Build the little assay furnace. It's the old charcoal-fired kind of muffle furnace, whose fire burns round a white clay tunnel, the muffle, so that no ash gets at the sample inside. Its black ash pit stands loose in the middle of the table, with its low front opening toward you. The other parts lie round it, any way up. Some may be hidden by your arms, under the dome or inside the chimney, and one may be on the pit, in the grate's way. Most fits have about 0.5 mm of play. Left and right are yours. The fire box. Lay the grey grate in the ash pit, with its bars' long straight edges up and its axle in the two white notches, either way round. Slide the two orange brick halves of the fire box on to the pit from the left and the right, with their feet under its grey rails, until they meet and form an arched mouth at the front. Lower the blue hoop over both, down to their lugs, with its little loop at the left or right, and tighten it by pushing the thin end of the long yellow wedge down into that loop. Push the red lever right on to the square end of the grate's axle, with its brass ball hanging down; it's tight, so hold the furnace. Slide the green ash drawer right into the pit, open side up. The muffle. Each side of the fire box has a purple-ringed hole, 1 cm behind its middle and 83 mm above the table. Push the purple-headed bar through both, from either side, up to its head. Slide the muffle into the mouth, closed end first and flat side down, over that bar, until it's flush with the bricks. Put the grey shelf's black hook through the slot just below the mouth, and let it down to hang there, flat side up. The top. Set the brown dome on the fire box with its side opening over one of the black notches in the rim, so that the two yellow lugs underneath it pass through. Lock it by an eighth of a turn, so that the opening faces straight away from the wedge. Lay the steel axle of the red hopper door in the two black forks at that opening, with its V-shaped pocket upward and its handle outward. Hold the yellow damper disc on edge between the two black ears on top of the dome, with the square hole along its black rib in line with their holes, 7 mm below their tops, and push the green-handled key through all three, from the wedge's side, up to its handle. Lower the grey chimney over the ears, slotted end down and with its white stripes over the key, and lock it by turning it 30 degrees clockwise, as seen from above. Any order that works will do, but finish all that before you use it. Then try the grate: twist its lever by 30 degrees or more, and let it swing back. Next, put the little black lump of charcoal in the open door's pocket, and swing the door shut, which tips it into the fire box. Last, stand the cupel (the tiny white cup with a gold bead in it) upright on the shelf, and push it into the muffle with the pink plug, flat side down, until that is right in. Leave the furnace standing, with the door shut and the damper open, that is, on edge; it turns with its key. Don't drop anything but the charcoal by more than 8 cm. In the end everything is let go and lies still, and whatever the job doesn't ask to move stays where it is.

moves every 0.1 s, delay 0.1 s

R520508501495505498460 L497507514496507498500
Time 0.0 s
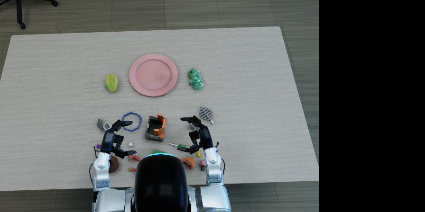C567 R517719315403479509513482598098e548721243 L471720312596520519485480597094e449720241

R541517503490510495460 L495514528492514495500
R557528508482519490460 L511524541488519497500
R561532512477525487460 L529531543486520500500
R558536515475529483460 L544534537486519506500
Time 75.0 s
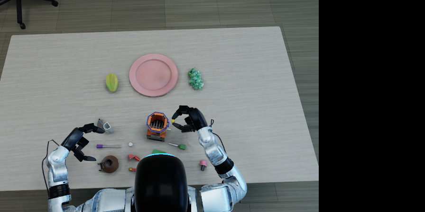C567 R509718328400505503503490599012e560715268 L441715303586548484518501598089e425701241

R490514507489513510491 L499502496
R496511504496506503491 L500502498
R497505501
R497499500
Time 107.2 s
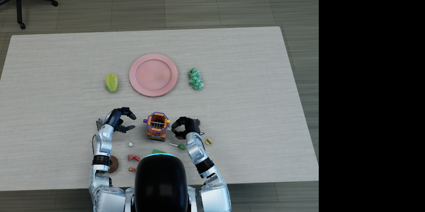C567 R512745329409538515521512597000e550719271 L462741332582557502498499600031e443717264

R501453501508478476500 L419485489502463495514
R501456499508479475500 L423504490501459495510
R502458500507480475500 L428517492501457497508
R499472500507482477500 L455521500501468498507
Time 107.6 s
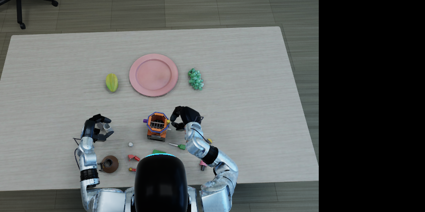C567 R510727330422562496492497600000e556708284 L439742327578551535457503590040e441718255

R496486501506484480500 L477521506500479500506
R492499501505486482500 L490510507501489502505
R491501505506487483500 L492502505501494503505
R494503506505492487500 L491498503501497503505
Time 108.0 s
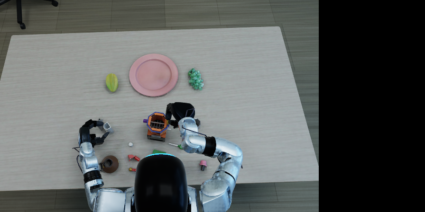C567 R506724330440579486470494595000e556699293 L436748328573550547443505582041e444720255

R496502506504494491500 L492497502501498503505
R500499506503499496500 L492497502501498503505
R502496507503501498500 L492496502502498503505
R503495507503502500500 L493496502502498502505
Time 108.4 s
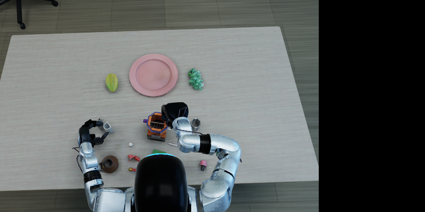C567 R504726329448584483462495592000e554696295 L435748328572551548442505581041e444720255

R504494508503503501500 L495497502501499502505
R504493508503503501500 L497499501500499501505
R504493508503504501500 L498499501500499500505
R503495506502503501500 L499500500500499500505
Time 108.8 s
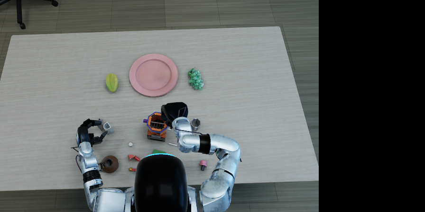C567 R504726330448584484462494592000e554696295 L434747328571551549441503581041e444719255

R502496505 L499500500500500500505
R501497503 L500500500500500500505
R501499501 L500500500500500500505
L500500500500500500505
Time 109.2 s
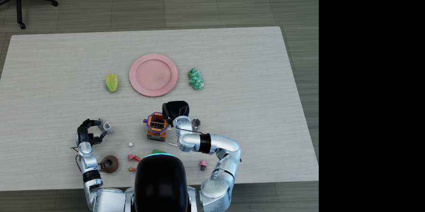C567 R505725331447584486464493593000e554696295 L433747328570551549441503581041e444719255

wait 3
R500503500
R500507500
R500509499
R500509499499501500500
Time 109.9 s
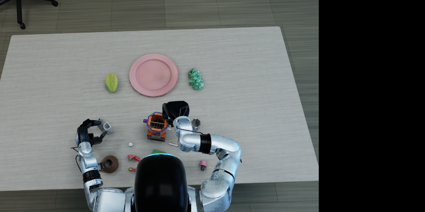C567 R505726331447584486464493593000e554697295 L433747328570551549441503581041e444719255

R500507498498500500500
R500507497497500499500
R501506497497500499500
R501506497
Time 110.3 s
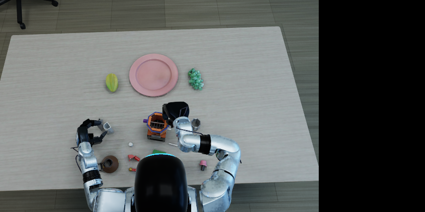C567 R505727331447584486464493593000e554698294 L433747328570551549441503581041e444719255

R501505496
R500505496
R500505496
R500505496
R500505497
R500504497
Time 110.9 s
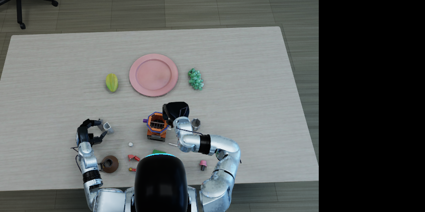C567 R505727331447584486465494593000e555697294 L433747328570551549441503581041e444719255

R500504497
R500504497
R500503498
R500503498
R500503498
R500503498
R500503498
R500503498
R501503498
R500503498
R500503498
R501496499
R501490500500500500500
R518482490498501508500
R535474483497502516500
R550471475496503526500
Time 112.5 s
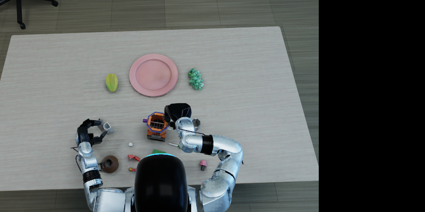C567 R513727327443580480468501595000e561697288 L433747328570551549441503581041e444719255

R549469471496502531500
R553468471497502534500
R554461476501502534500
R552461482503502531500
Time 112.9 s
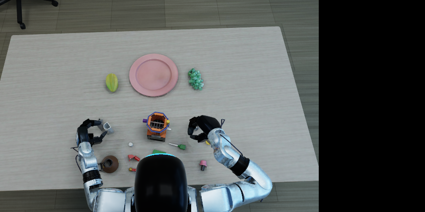C567 R533725311418549471472510596000e577698263 L433747328570551549441503581041e444719255

R551463487505503527500
R537471493506502519500
R527481494504502512500
R513487499504501505500
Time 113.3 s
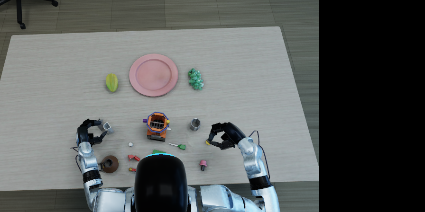C567 R546717306407527474474503597000e578697247 L433747328570551549441503581041e444719255

R506492500503501502500
R502494502
R501495501
R501496501
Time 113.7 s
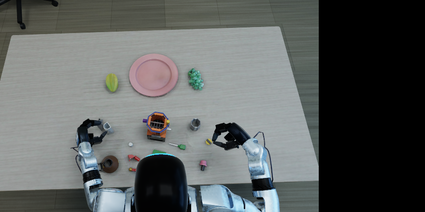C567 R548717306407525475474502597000e578697246 L433747328570551549441503581041e444719255

R501496501
R501496502
R500497501
hold
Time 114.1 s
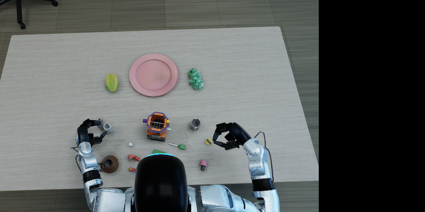C567 R548716306406525476475500597000e578697246 L433747328570551549441503581041e444719255

hold
hold
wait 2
L507505504
L513510508
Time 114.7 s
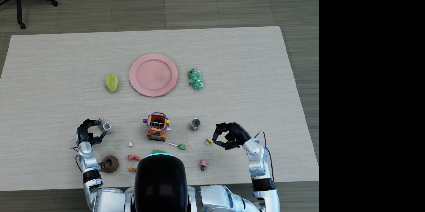C567 R548715306406526476475500597000e578697246 L434748329570551550441503581041e444720256

L515512510
L514511508
L508507504499501500460
L505504501500501500460
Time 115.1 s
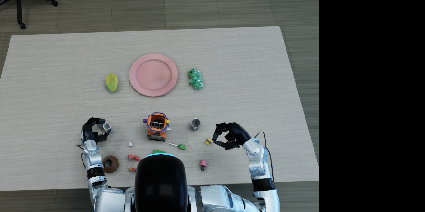C567 R548715306406526476475500597000e578697246 L438751332570551550441503581034e446720258

L502501500500501500468
L502501500500500500473
L502501500500500500473
L502501500500500500473
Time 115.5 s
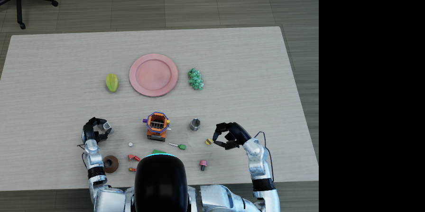C567 R548715306406526476475500597000e578697246 L438751332570551550441503581031e446720258

L502501500
hold
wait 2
L501493500
L501484500
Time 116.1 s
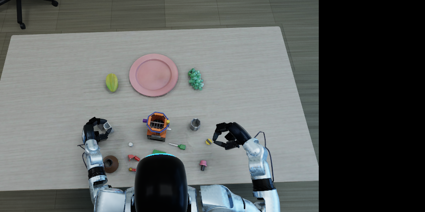C567 R548715306406526476475500597000e578697246 L439751332570551550441503581031e446720258

L499470500
L498461500
L497466500
L497475500
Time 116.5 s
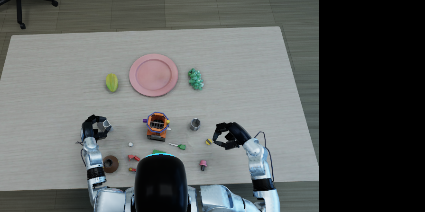C567 R548715306406526476475500597000e578697246 L439740332571551549442503581031e445720257

L496488500
L496493500
L496496500
L496496500
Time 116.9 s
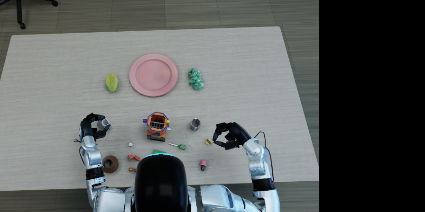C567 R548715306406526476475500597000e578697246 L439738332571551549442504581031e444720257

L496497500
L496497500
L498498500
hold
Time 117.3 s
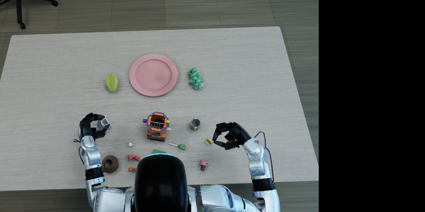C567 R548715306406526476475500597000e578697246 L438737332570551549441503581031e444719257

hold
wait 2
L507501493504505512490
L515501485508511523490
L525500480512518534490
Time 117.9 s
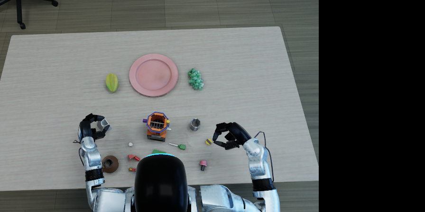C567 R548715306406526476475500597000e578697246 L439739329566557548444495583031e444719253

L531497481515521536490
L532497480517523537490
L532498480517525536490
L532499479517527535490
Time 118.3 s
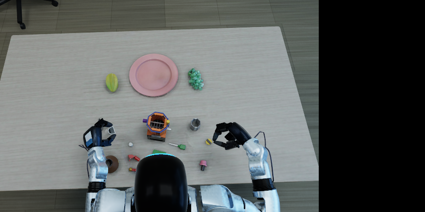C567 R548715306406526476475500597000e578697246 L449739321549575544475463590031e442718243

L533500479516528534490
L533501478515529532490
L532501478515530531490
L532502477514531530490
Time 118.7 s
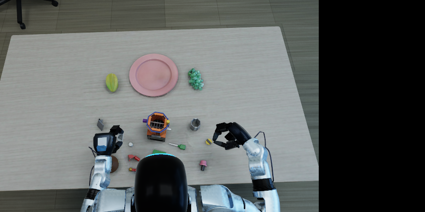C567 R548715306406526476475500597000e578697246 L459738314531584545523448582031e438714238

L532503477513531530490
L532504477512532529490
L531505477512533528490
L531506478510534527490
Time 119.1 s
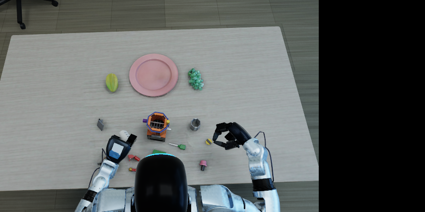C567 R548715306406526476475500597000e578697246 L470739306517586548573456552031e433710239

L532505479509534527490
L532506480507534527490
L532507481506534527490
L531509485505533525490
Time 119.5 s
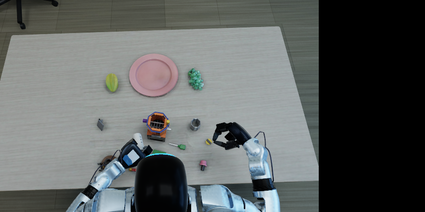C567 R548715306406526476475500597000e578697246 L480740302511586551596478518031e430709245

L530511489503531524490
L523513496500523518490
L516513502499515512490
L507511502498506506490
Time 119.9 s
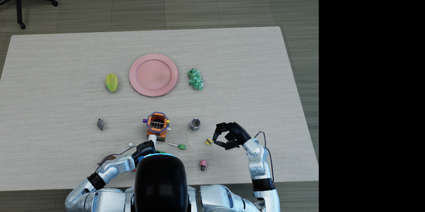C567 R548715306406526476475500597000e578697246 L489742301507585552599499487031e430710256

L502507501498502503490
L500504499
hold
hold
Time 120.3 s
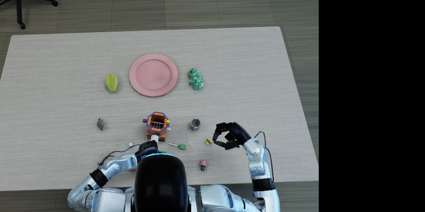C567 R548715306406526476475500597000e578697246 L489744301506586551599502485031e431710258

hold
hold
hold
hold
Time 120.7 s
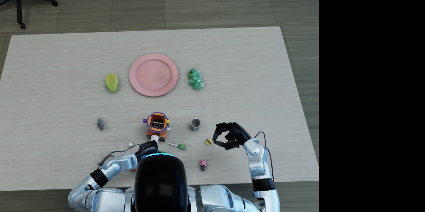C567 R548715306406526476475500597000e578697246 L489744301506586550599502485031e432711259

hold
L502498505
L503498510
L503498508
L501500503
hold
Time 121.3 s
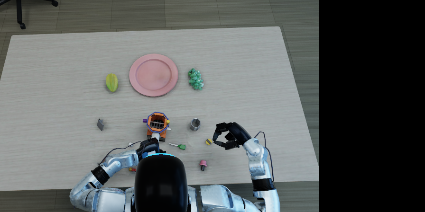C567 R548715306406526476475500597000e578697246 L490744303506586550599502485031e433711260

hold
hold
L500499501
L500500503
L500500504
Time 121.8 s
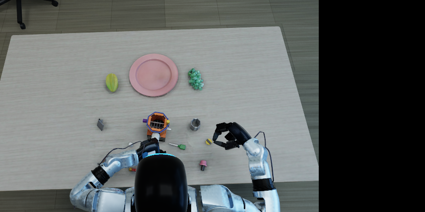C567 R548715306406526476475500597000e578697246 L490744304506586550599502485031e433711261

L500500504
L500499503
L501499503
L501499505
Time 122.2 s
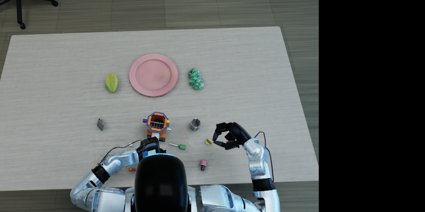C567 R548715306406526476475500597000e578697246 L490744305506586550599502485031e433711262

L501500506
L500500505
L500500502e498497504
hold
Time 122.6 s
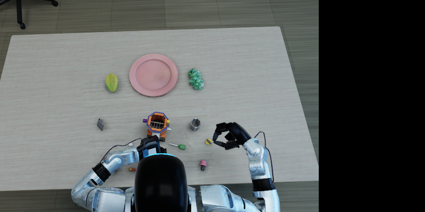C567 R548715306406526476475500597000e578697246 L491744306506586550599502485031e433711263

hold
hold
hold
hold
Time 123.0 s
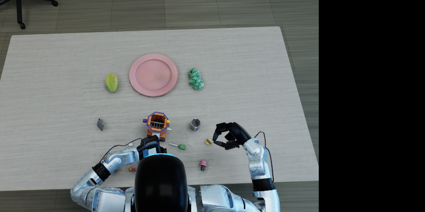C567 R548715306406526476475500597000e578697246 L491744306506586550599502485031e433711264

L501500504
L502500508501500499490
L502500511
L502500511
L502500511
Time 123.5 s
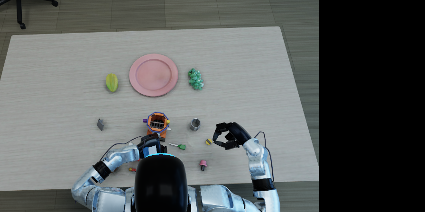C567 R548715306406526476475500597000e578697246 L491744309506586551599502485031e434711265

L503500511
L503500511
L503500511
L503500510
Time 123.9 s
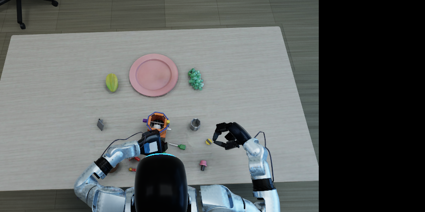C567 R548715306406526476475500597000e578697246 L492744313506586551599501485031e435711268

L503500510
L502500509
L502500509
L502500509
